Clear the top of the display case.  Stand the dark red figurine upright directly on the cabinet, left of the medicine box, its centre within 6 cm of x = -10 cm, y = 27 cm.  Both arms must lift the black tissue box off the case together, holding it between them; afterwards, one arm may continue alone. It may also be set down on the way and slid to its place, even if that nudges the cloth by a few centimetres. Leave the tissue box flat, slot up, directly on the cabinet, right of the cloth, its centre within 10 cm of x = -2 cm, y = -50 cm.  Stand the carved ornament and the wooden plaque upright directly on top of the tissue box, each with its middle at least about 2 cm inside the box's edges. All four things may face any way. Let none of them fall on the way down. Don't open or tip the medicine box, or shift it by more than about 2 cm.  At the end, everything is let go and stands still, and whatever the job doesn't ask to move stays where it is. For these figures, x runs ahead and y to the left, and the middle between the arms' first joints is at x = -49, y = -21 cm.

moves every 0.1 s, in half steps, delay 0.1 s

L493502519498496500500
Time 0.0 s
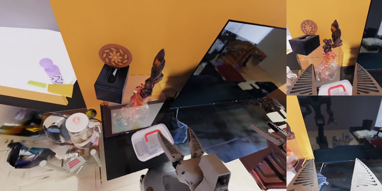C551 R674610315481539590598504519119e685555155 L550604295485535592599499517118e576555136

L487506538498492500500
L482502558498490500495
L478500567496488501495
L477498573498488502495
L477496575498488500500
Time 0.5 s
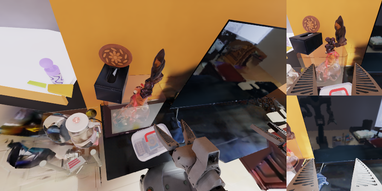C551 R674610315481539590598504519119e685555155 L546607308477539589597499526113e575574148

L477498573498486500495
L475496573498486500500
L475500573498486500500
L475500573498486500500
L477500573498486500494
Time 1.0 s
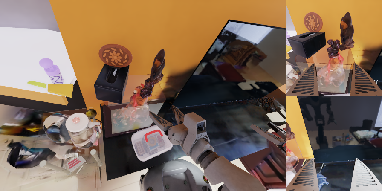C551 R674610315481539590598504519119e685555155 L541609323467543584593499536108e575594172

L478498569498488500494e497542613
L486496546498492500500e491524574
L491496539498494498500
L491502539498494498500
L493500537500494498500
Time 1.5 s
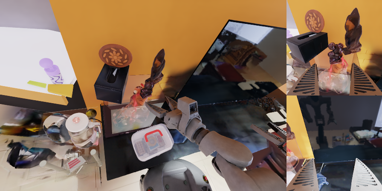C551 R674610315481539590598504519119e685555155 L536610336460545580589500545102e576602194

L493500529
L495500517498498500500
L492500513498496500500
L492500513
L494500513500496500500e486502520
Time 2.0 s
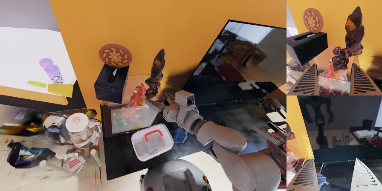C551 R674610315481539590598504519119e685555155 L535610342459546578588499547102e576604202

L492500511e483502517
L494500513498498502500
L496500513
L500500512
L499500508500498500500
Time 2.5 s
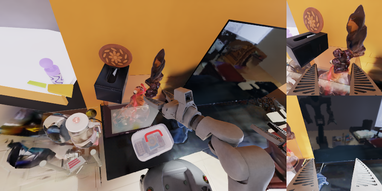C551 R674610315481539590598504519119e685555155 L534610344457547577587500549102e575604206

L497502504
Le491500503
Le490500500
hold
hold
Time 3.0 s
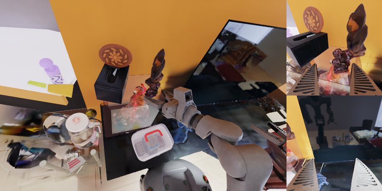C551 R674610315481539590598504519119e685555155 L534611344456547577587500550102e575604207

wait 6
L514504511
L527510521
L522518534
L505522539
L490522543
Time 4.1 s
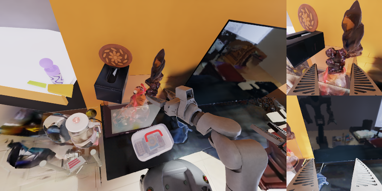C551 R674610315481539590598504519119e685555155 L538614351457547577587500549102e574604210

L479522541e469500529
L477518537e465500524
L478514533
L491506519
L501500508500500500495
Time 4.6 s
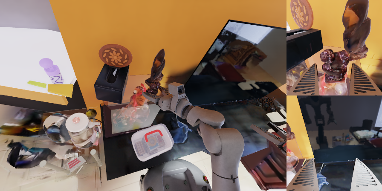C551 R674610315481539590598504519119e685555155 L533619358456547576587500550102e570604216

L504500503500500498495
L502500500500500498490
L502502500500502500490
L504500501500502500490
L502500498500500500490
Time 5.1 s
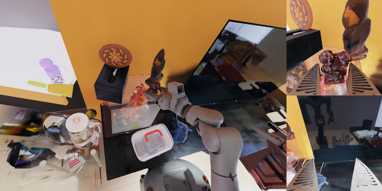C551 R674610315481539590598504519119e685555155 L533619359456547577587500550087e570604216

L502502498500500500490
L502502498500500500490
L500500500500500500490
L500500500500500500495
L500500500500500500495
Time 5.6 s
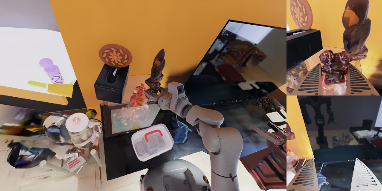C551 R674610315481539590598504519119e685555155 L533619359456547577587500550077e570604216

L503486494500500500495
L506472489500500500505
L506464487
L506462489e490500508
L503474494e488500508
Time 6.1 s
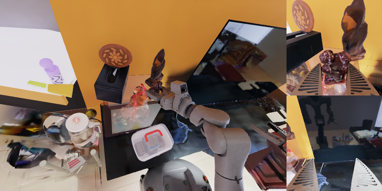C551 R674610315481539590598504519119e685555155 L535614356456547576587499550077e571604217

L498486502
L498494502
L498496502
L498496502
L498496502
L498496502
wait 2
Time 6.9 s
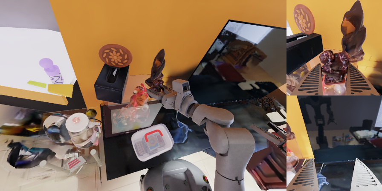C551 R674610315481539590598504519119e685555155 L535612357456547577587500550077e570604217

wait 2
L499496480
L501494462
L502498441
L504500432
L502504427
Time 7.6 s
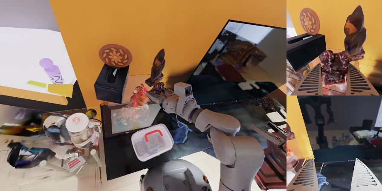C551 R674610315481539590598504519119e685555155 L534610349455546577586500550077e570604210

L501510425
L497516426e486488414
L490518427e483484412
L484524428
L485530432498498500500
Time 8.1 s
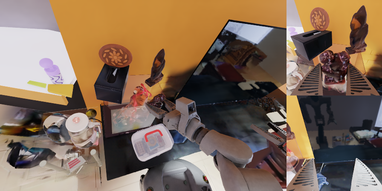C551 R674610315481539590598504519119e685555155 L533612331456546577587500550077e568601190

L485538436
L482542440
L479550444
L478556450498498500500
L475560455
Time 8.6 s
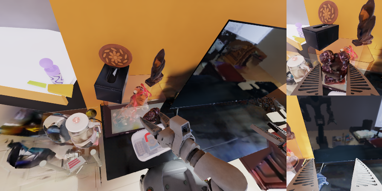C551 R674610315481539590598504519119e685555155 L528621317455546576586500551077e567593170

L473558459
L470560462
L471564469500498498500
L470564472
L472564475
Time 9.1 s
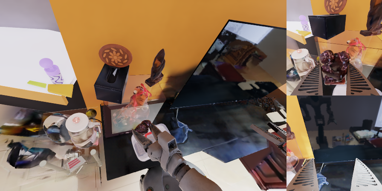C551 R674610315481539590598504519119e685555155 L520637308454546576585500552077e566586160

L469564478
L469564482500498500500
L468562486
L468560488
L467558490
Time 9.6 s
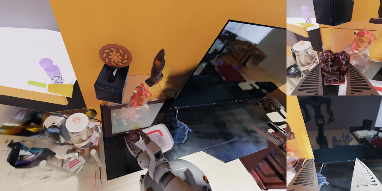C551 R674610315481539590598504519119e685555155 L513653304453547575585500553076e564586159

L467560490500498500500
L467560490
L467558492
L465558492
L465558490502498500500
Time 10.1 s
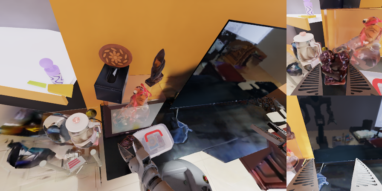C551 R674610315481539590598504519119e685555155 L505669301453547574585500553076e562588163

L465558490
L465558492502496500500
L467558492
L468558495
L470560497
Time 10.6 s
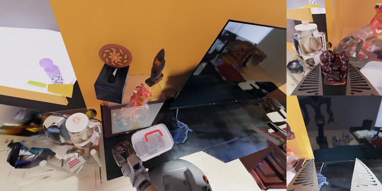C551 R674610315481539590598504519119e685555155 L498683298451547574584500555076e560592170

L472560497
L477562502
L479558502
L485532505
L489526506
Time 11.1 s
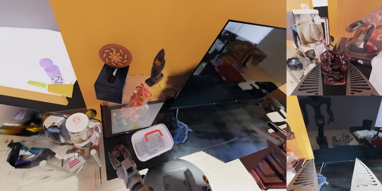C551 R674610315481539590598504519119e685555155 L493700297451547573583500555076e556597182

L493530507
L493530505
L493520507
L493510505
L495508505
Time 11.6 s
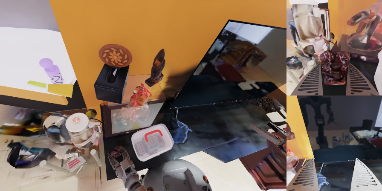C551 R674610315481539590598504519119e685555155 L492707298451547574583499556076e554599190

L497510504
L497508504
L497506504
L495506503
L497508504
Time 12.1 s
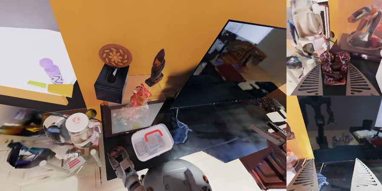C551 R674610315481539590598504519119e685555155 L492710298451547574583500556076e553600194

L498508502
L500508500
L503508496
L503508494
L503508494
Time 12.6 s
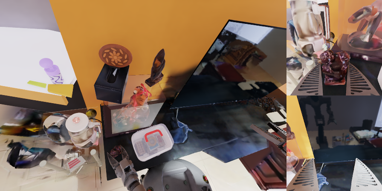C551 R674610315481539590598504519119e685555155 L491710299451545574583500556076e552600197

L503508494
L503508494
L505508495
L505508493
R480500509500492500500 L503508492496500499520
R461500516502484500500 L503508494498500500520
R445498525502478500492 L508496489500500500513
R438502528502476500492 L510480488
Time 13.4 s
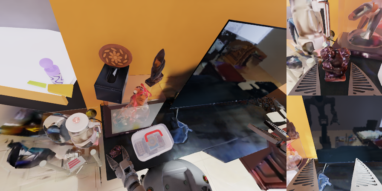C551 R666610318472538588596504528115e688561158 L492710299451546574583500555094e553600194

R436498531504476501492 L514478476
R436498529504476499500 L517480471498498498500
R436500529502478498493 L518470467501498496500
R436500529502478500495 L519462463503498494500
R432498527504478503493 L510456465504496490496
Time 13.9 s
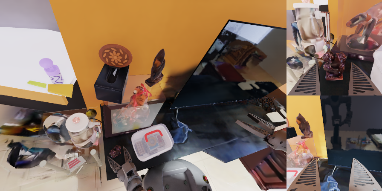C551 R650611324455537581588504547101e696576170 L496702293452546574583498556094e557597182

R430498526504480501495 L501454472506494487500
R425498522502480502493 L493448483509492483491
R425498522502480502495 L490448488509492481494
R426498520502480502493 L489446496509494481492
R426498520502482502495 L486450500509494481495
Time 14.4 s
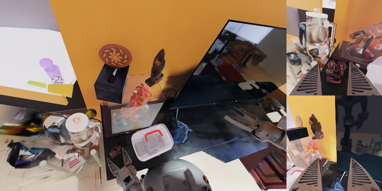C551 R633611330441534573579504561088e699588184 L493689290454547575578482560082e560592169

R426500518499486506493 L483450505509492481492
R426500518497488508495 L482448509511492482495
R424498515494490511492 L483448513511494482492
R425496513491492515495 L483450515509494481495
R427498514487496518493 L482448519509494481492
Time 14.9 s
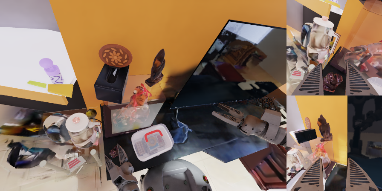C551 R615611333432532566572512568075e695596197 L488676293456547577570464562069e559588164

R427498514482498519495 L482448519509492481495
R427498514480502523492 L482448521510492479492
R427496512477504525495 L484446524510494479494
R425496509475506524493 L483444527509494481492
R423496509475508524495 L483446529509494481495
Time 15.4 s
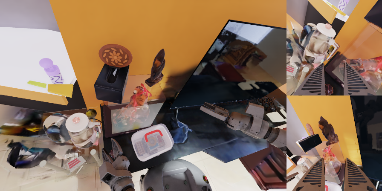C551 R598612336428531562569538562062e679599204 L483664297459548577557448563055e558587163

R422496507475510526492 L485444530511494482492
R422496503475510526495 L484444532511494482494
R423496501475510526492 L482444531509494481492
R423496501475508526495e443480502 L482442533509494481495
R421494498475508526492e453482504 L484442534509494481492
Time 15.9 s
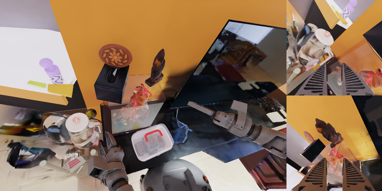C551 R581612337427529562564562546050e660595205 L477652302462549578544435562043e555588166

R424496503477510525495 L484442534509494481495
R425494501477510525492 L484440536509496481492
R425494497475510526495 L484440536509496481495
R424494495475510526492e467480500 L484442536509494481492
R424496495475510526495e485492505 L482442535509494481495
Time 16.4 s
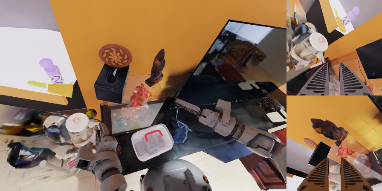C551 R563612338426526562551582526036e647589205 L472639309465549580528424559030e551591172

R429502498476508522492 L482442535509494481492
R427498499476508522495 L482442533509494481494
R425494499477508525492e495504515 L482440533507494481492
R427496499477508525495e499506518 L480440533507494481495
R429502500476508522492 L478438535509494481492
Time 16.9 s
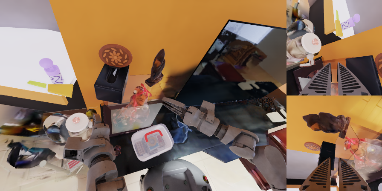C551 R545612337426524563532595502022e644587207 L467627316469550581509417555017e545593181

R429500500476508522495 L476440532509492481494
R427496499477510525492e495506528 L476442530507492483495e454484518
R431498500478508523495e496508532 L479446529507494485500e450476508
R461504503486504512500 L487468516504496490500
R467498502490504508500 L492478511503498494500
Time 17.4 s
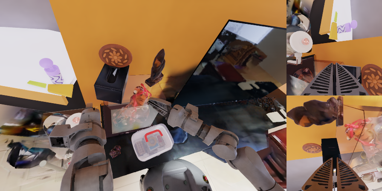C551 R528612336426522563512597480009e642588213 L461614322471550582493414550005e536591187

R458494497488504512500e495502519 L498480512503500494500e471478489
R458494497490504512500e498504524 L498480512501498494500e465470482
R471498503492504509500 L497488504499498496500
R484498501495502505500 L502492502
R482492499495500505491 L501492504501500496495e478476484
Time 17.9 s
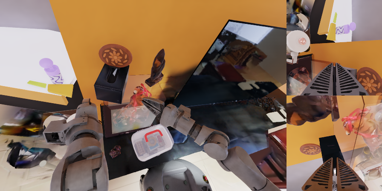C551 R521613336426522564503596471009e641588217 L460611324472550582488413549005e531587186

R482494499495500507491e510512522 L501492504501500496495e473470479
R480494497497502506500e514516523 L500496502
R489500502500502502500 L504496503500500498500
R489498502497500504500 L505494505e482476487
R486498498497500504500 L505494505501500496505e476470484
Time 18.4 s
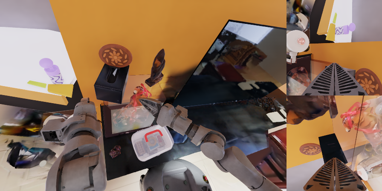C551 R517612336426521563499595467000e642590221 L459609325472550582486413548000e527583184

R488496500497502504500e510510522 L502496500
R491498503e518516527 L504496503
R499500506 L506498503
L508500503e491486492
R496498497 L508500503e491486492
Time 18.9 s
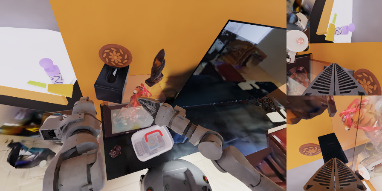C551 R515612336426521564497594466000e643591224 L458608326472550582485413547000e524579182

R496498497 L506502499
R497498495 L506500501
R496498497 L504500501
R500500500
hold
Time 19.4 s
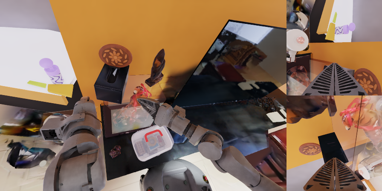C551 R515612336426521564497594466000e643591224 L459608326473550582485414548000e523578182

hold
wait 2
R484502507 L499510518
R471504517 L496518534
R463506526 L487520540
R464508534e478484557 L484520544e474486532
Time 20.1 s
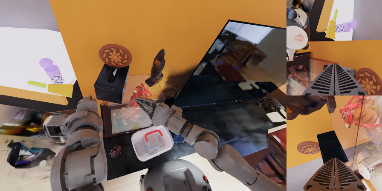C551 R510613337425520563497594466000e641589228 L460611330474550582485414548000e522578184

R465510541498504502500e479482563 L484522546e474484534
R463504538 L484520544500500500500
R471500527 L488510534
R478496519 L494502523
R485498514 L500502512
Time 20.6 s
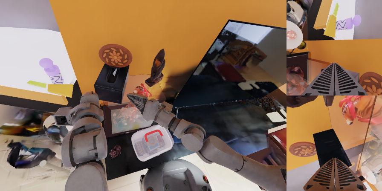C551 R502616343426521564496593465000e636585240 L458617340474550582484414548000e518577192

R488496512 L503502507
R488496508 L503500505
R489496506 L507498505
R489494502 L510500504
R490492500502498500500 L513500504500502500500
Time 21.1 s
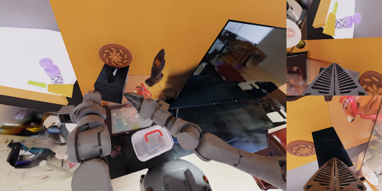C551 R498616344426521564496594465000e635583246 L460617342474550582484413548000e518577193

R488492498 L515500507500504500500
R486492489 L519502507500506500500
R492490488 L526502502500502500500
R498492487 L531502495500500498500
R503494484 L538504490500498498500e512506478
